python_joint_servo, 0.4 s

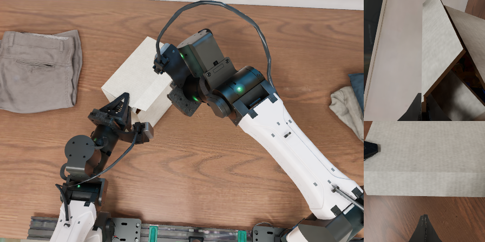R joints 42 103 104 -56 -10 -13, 325 73 276, 32 49 -81, 84 -54 0, 0. L joints -3 49 13 31 16 74, 310 192 227, 95 -31 -9, -18 -25 -95, 3. Camera 48 39 921, 29 2 -96, 6 -100 0
right.servo_j([0.731, 1.790, 1.810, -0.977, -0.173, -0.224])
right.gripper.move(0.000)
left.servo_j([-0.054, 0.856, 0.221, 0.541, 0.274, 1.289])
left.gripper.move(0.003)

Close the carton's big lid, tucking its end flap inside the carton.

right.servo_j([0.748, 1.834, 1.789, -0.907, -0.157, -0.201])
left.servo_j([-0.055, 0.856, 0.221, 0.540, 0.272, 1.289])
left.gripper.move(0.000)
